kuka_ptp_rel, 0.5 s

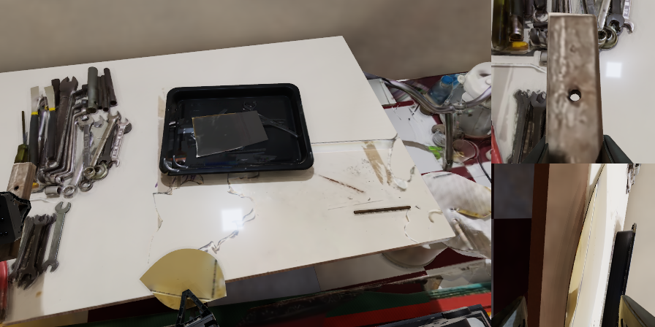R joints 93 129 66 2 67 -33, 134 107 7, 91 24 -35, 33 11 94, 55. L joints 10 63 51 -39 6 7, 303 353 170, 63 0 -78, 0 -100 0, 30. Camera 48 28 614, 52 -10 -85, -18 -98 1

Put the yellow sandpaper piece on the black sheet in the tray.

R: PTP_REL {A1 -1.49, A2 0.20, A3 -0.42, A4 3.53, A5 -0.76, A6 -3.20}
R: GRIP(50.3)
L: GRIP(0.0)
